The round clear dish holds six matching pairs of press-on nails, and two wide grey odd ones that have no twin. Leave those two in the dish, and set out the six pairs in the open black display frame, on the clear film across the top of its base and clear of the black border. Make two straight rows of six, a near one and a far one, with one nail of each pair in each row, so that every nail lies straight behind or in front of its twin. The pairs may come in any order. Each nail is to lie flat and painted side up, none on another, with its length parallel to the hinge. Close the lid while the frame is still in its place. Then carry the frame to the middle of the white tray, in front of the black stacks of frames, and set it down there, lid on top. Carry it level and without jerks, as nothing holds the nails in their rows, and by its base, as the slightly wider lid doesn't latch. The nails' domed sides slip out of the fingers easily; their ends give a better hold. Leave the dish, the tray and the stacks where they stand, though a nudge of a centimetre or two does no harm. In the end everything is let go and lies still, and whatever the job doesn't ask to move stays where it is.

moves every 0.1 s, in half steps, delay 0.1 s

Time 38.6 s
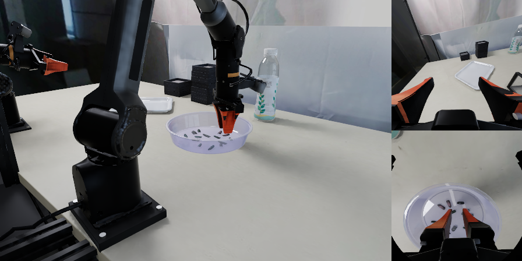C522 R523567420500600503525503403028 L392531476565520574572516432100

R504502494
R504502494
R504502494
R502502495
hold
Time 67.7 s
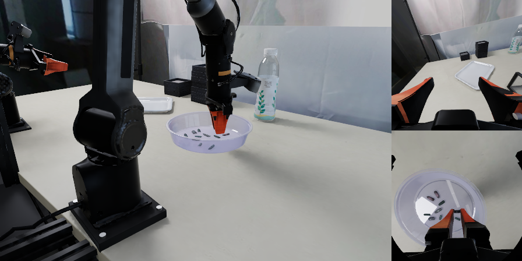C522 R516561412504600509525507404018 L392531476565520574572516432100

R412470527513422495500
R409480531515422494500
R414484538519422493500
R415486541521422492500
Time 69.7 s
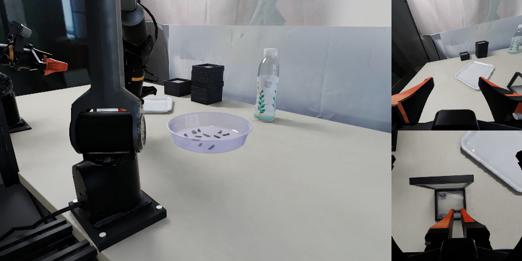C522 R449567440473592527573501569018 L392531476565520574572516432100

R475498525505498502500
R486490518
R488484513
R490484512
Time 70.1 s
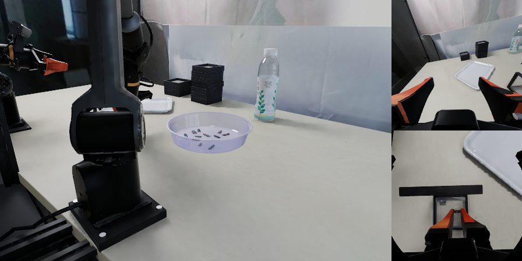C522 R448568442473592527572500569018 L392531476565520574572516432100

R491484510
R491484510
R492486507
R493490505
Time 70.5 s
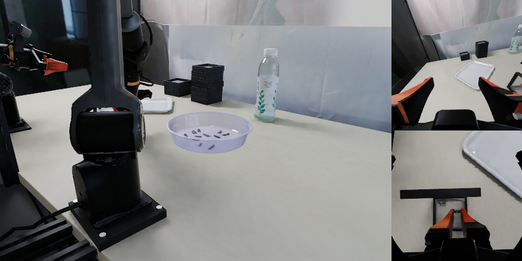C522 R447568443473592528572500569018 L392531476565520574572516432100

R496492501
R498494501
R498494501
R499496498
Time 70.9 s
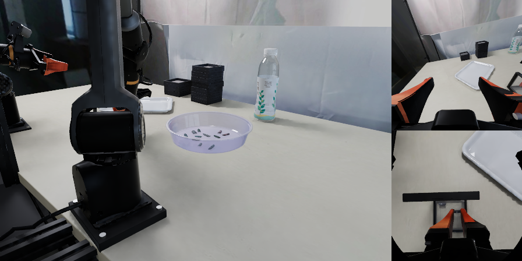C522 R447567443472592529572500569018 L392531476565520574572516432100

hold
hold
hold
hold
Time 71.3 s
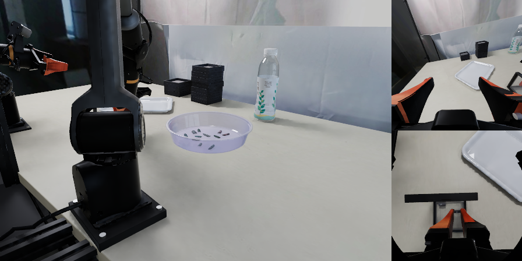C522 R447566444472591530572499569018 L392531476565520574572516432100

R493502505491502493500
R488500513484502487500
R487506516480502482500
R491516510478500481500
R497524503484500487500
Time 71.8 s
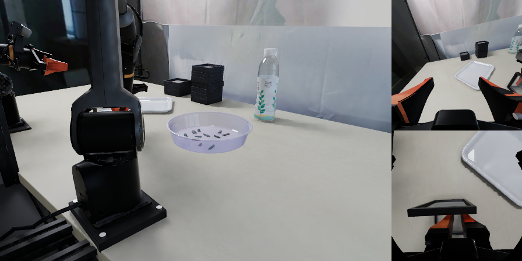C522 R444565447478594525573499568018 L392531476565520574572516432100

R502526499491500493500
R503526497494500496500
R503524501
R503522501
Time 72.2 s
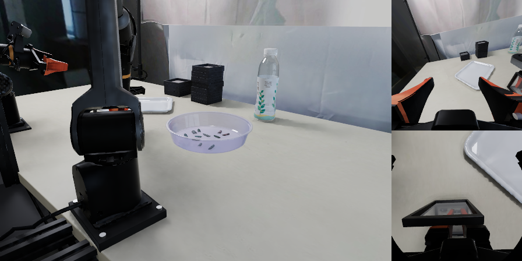C522 R443568446481596519573501569018 L392531476565520574572516432100

R503520503
R504516505
R504514505
R504512505
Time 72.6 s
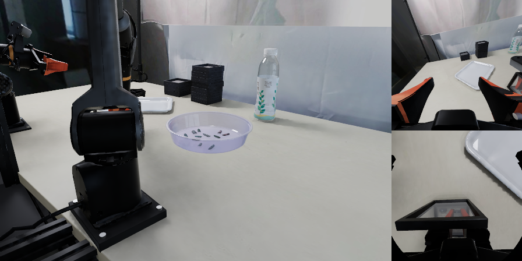C522 R443569446481597518573502569018 L392531476565520574572516432100

R504510505
R503510503
R503512503
R503510503
R503506501
hold
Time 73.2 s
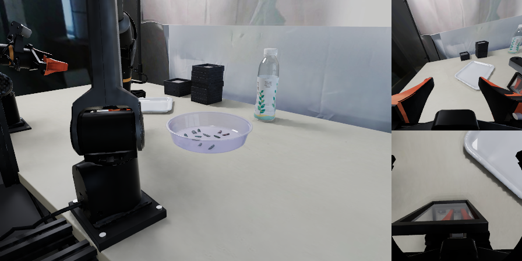C522 R443570446481597518573501568018 L392531476565520574572516432100

hold
hold
R500502500500498500514
R500502500500500500506
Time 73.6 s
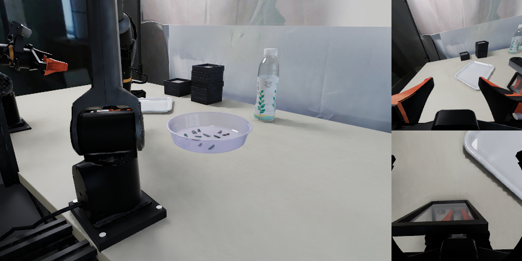C522 R444570446482597518573501568020 L392531476565520574572516432100

hold
hold
hold
hold
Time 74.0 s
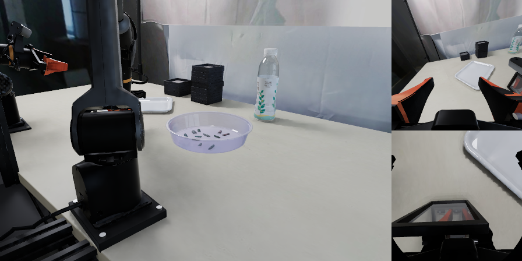C522 R444570446482597518573501568024 L392531476565520574572516432100

hold
R507480491
R513458484
R535430469496514500500
R558410461493530498500
R598432449484550498505
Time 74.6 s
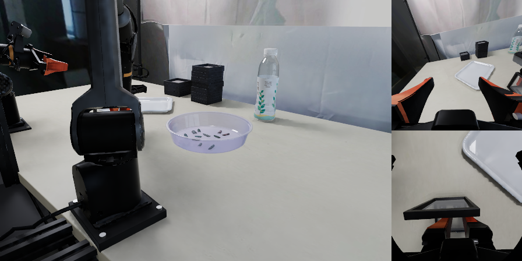C522 R447562444483597520576500564024 L392531476565520574572516432100

R627458445481562496505
R643482443479568495500
R647490443479570495500
R648492445479570495500
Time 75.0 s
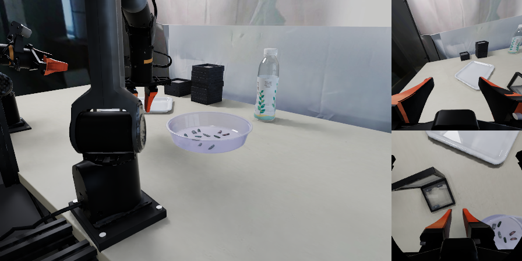C522 R466558437490598515593503538028 L392531476565520574572516432100

R648492445481570495500
R644502445479570495500
R643508447481570495500
R608532463484554498500
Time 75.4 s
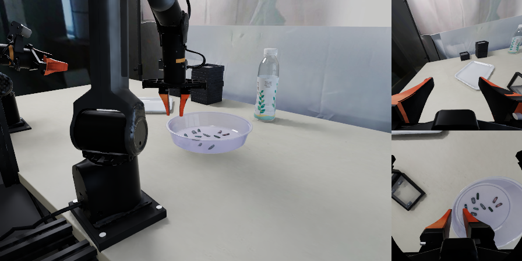C522 R491559429498600507600502499028 L392531476565520574572516432100

R574556474489538498500
R535554486493520498500
R519542495497508499500
R510522498
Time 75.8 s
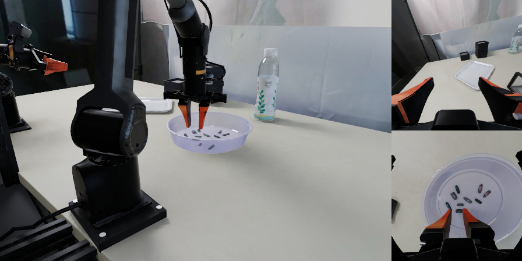C522 R502567425500600500598500478028 L392531476565520574572516432100

R508508499
R506502498
R506500498
R506500498
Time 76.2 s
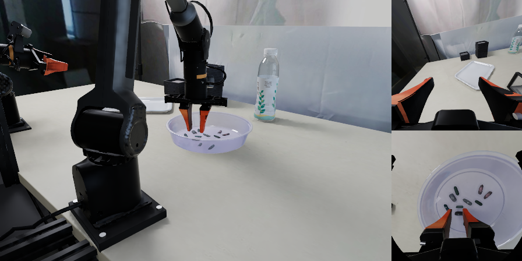C522 R503568425500600501598500478028 L392531476565520574572516432100

R506500498
R504500499
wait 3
R504510499
R506520498
R504524499
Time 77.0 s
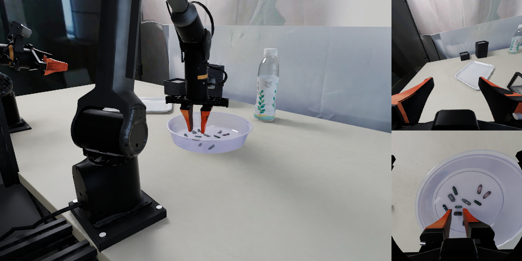C522 R504569424500600500597500477028 L392531476565520574572516432100

R502524499
R500520500
R500516500
R500512500
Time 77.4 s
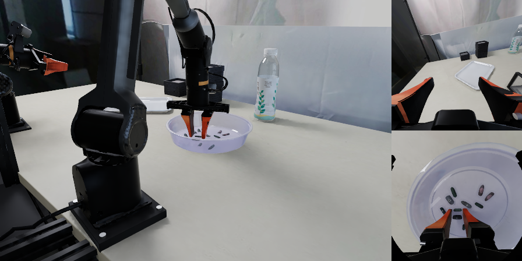C522 R504573424500600500597500477028 L392531476565520574572516432100

R500510500
R500508500
R500506500
R500506500
R500506500
R500506500
R500506500
R500506500
R500506500
R500506500500500500485
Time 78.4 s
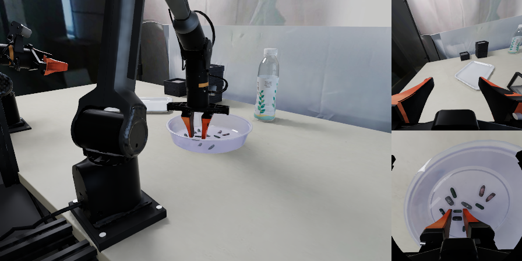C522 R504573424500600500597500477028 L392531476565520574572516432100

R500506500500500500485
R499506498500500500492
R499506498
R499506498
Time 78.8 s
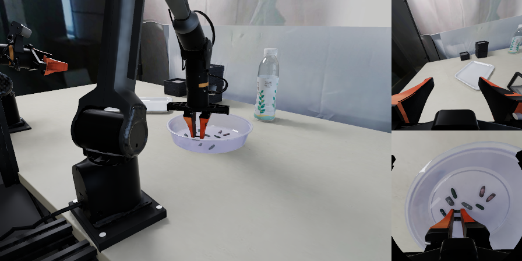C522 R504573425500600501597500477018 L392531476565520574572516432100

R499506498
R497492497498500501507
R495478498
R490444497503488501500
R484412498507474502500
R439400504512452504500
R396406508517438504500
R354438509517430506500
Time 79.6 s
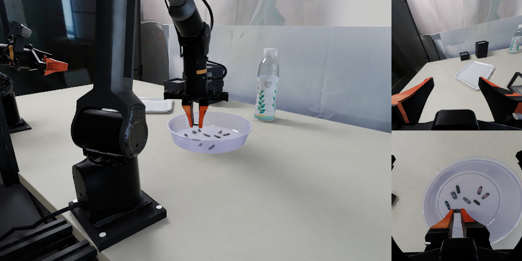C522 R500563425500600506600500492018 L392531476565520574572516432100

R332466505518426508500
R325484503518426508500
R328486509521428509500
R332494520523428508500
